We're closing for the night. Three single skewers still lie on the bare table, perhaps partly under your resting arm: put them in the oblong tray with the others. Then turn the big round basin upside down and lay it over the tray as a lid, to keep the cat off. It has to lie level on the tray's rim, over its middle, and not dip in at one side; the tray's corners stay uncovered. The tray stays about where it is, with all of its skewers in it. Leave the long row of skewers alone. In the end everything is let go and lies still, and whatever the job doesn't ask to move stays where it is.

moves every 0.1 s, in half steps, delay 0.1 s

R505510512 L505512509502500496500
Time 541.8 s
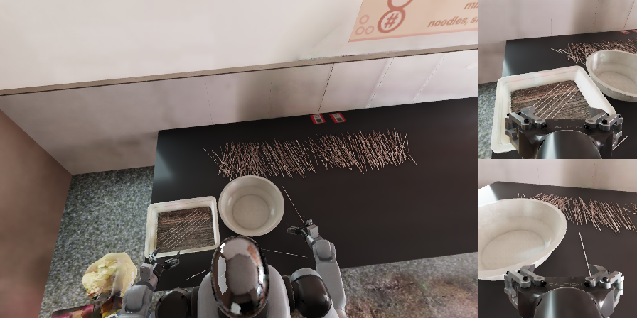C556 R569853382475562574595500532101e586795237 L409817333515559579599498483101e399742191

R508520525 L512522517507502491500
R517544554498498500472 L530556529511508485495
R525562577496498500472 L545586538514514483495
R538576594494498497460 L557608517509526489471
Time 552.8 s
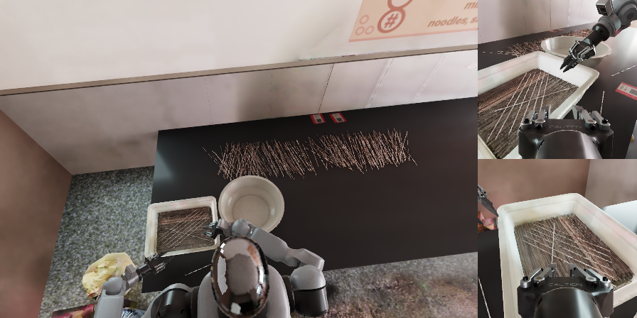C556 R444856367425563522529501596022e577800301 L406851333567546558567496426039e379763221

R625460449497496506500 L608544456491528509491
R629484446496496502505 L595568467491528515494
R629494450496496502505 L584582480492526519500
R631508448494496501506 L572582486494526518500
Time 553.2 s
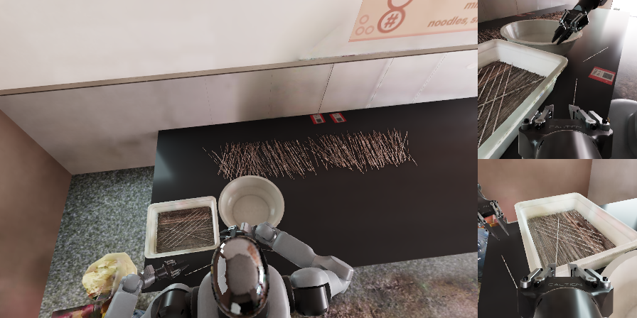C556 R471852357423561519526504596026e601790291 L425866326570558541552498414031e380767224

R633516452 L565578488497528514500
R633524454496498500500 L541558496499520510500
R635530456494500499500 L525538494499512506500
R638538466e553434451 L510518497500506504500
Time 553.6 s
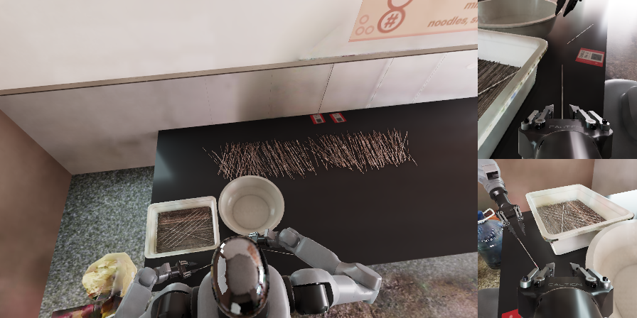C556 R498856348422560516525507597029e618776280 L435877325571564530538500408031e382774230

R641544471e542442456 L504504498
R640550481500500496500
R642558489503500492500
R639562493503500490500
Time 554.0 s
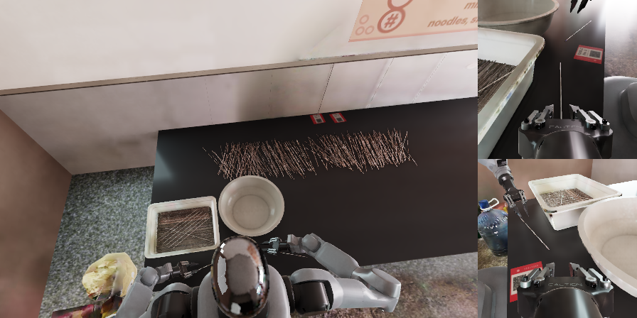C556 R526864344423561517525505597029e625765274 L435878325571564530538501407031e382775230

R637566492503498490500
R631562492503496488500
R625558491501496486500
R591538492501498490500
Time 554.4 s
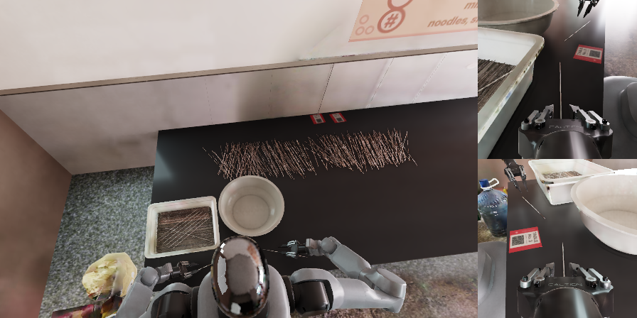C556 R552876342427566516522501598029e627762274 L435878325571564529538501407031e382775230

R558524497e497506492
R526512496e497508492
R508506497
hold
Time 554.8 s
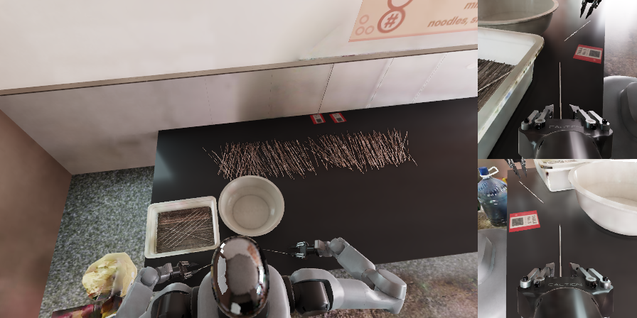C556 R560879342428568516522500598029e627763273 L435878324571564529538501407031e382776231

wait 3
R498516498 L500518500500500500495
R498532498 L498534500500500500495
R500544500500500498491 L496546498498498500490
R504548502500500498491 L494550495498498500493
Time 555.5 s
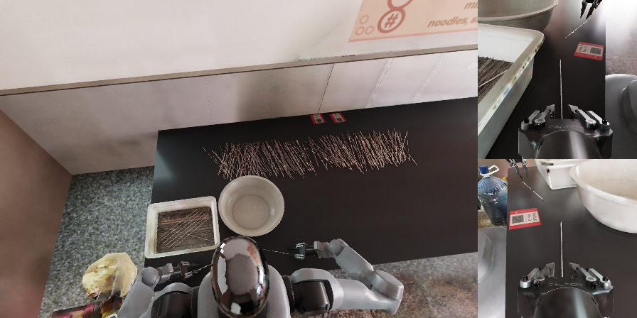C556 R559884342428568516521500598027e625766273 L435883325571564529537501407024e384778232

R502532502500502500492 L496534496500498500493
R504518500 L498520496
R504512500 L500512500
R502510502 L500510500
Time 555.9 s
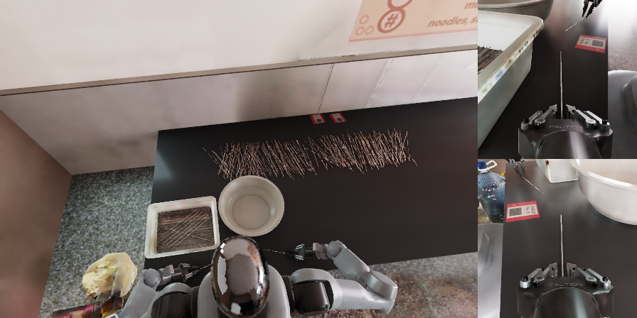C556 R559889342429568517522500597019e622770274 L435888325570565529538501408018e386781233

R502508500500500500491 L500508498500500500491
R502506500500500500491 L498510498498500500492
R502508498500500500484 L498510498498500500485
R502508498500500498488 L496510496498498500489
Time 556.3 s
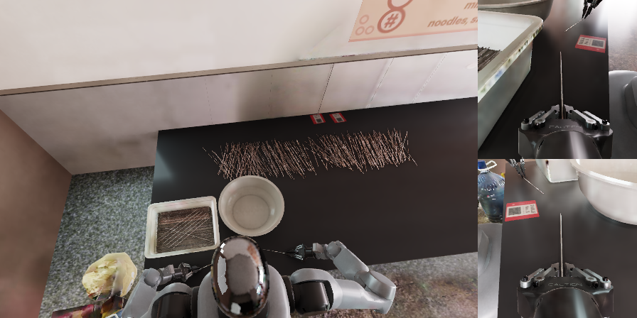C556 R559890342428567517522499598004e622771274 L435888325571564529537501407005e386782234

R504506498 L497508494
R504504498 L499508494
R504504498 L499508492
R504504498e496508496 L499508492
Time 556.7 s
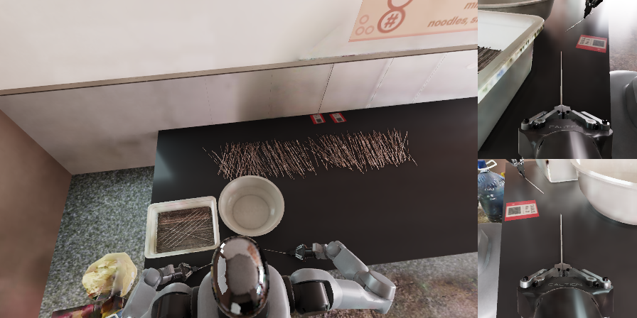C556 R559890342428567517522499598001e622771274 L435888325571564530538501407001e386782233

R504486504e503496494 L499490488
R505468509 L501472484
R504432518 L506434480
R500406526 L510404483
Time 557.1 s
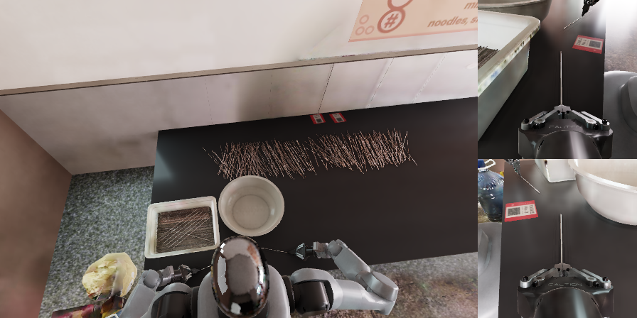C556 R561884344429569517523500597001e624767273 L435883322570565529539499408001e384777230

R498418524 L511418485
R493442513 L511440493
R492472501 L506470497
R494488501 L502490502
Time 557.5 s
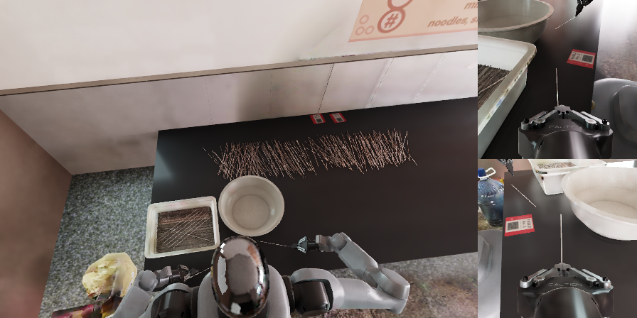C556 R561872348429569517522499597001e628759273 L437871319571565529538500407000e379768226

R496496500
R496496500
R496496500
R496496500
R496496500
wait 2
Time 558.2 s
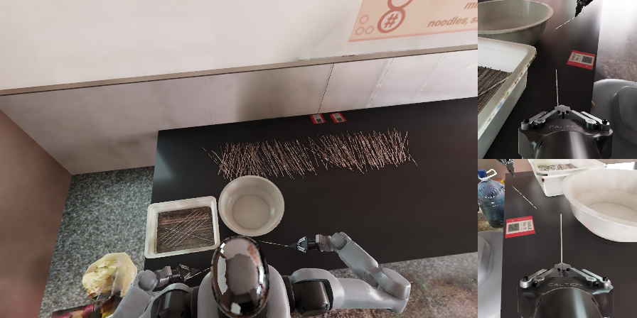C556 R561872347429568517522499598001e628759273 L437870319571564529538500407000e380768226

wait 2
L508516505500498500514
L515534509500498500510
L525558510500496500524
L529572515500492500517
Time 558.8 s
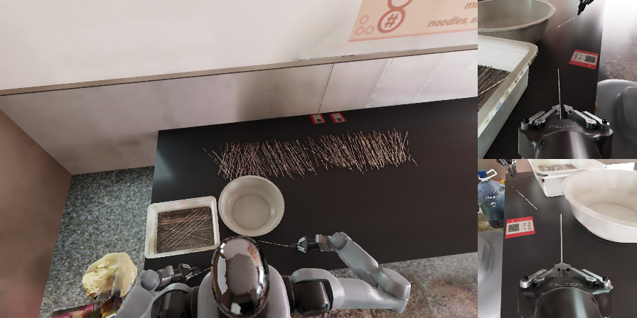C556 R560872347429568517522499598001e628759273 L439876322570564531540501408014e383773227

L522566506498496500507
L508554499
L498536498500500500495
L501522492
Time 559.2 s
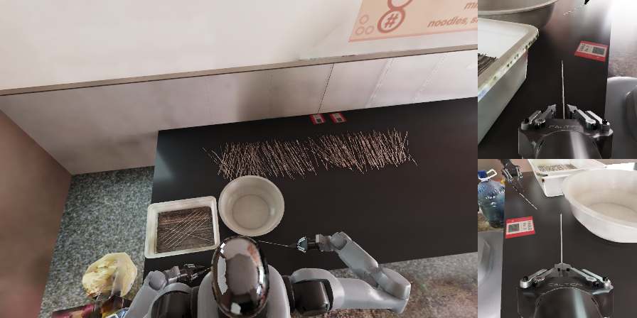C556 R560872347429568517522499598001e628759273 L442887324569564533542501409022e388781229

L499514494
L500510498
L502510496500502500495
L501510494498502502495
